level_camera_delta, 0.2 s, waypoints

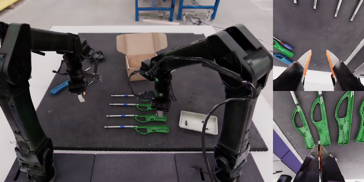R 96 564 462, 4 100 -6, 26 4 96, 5. L -233 525 531, 0 100 -1, 18 -1 -98, 40. Camera 623, 0 69 73, 100 1 0

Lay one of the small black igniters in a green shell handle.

R480510519504479504495 L500500500500500500501
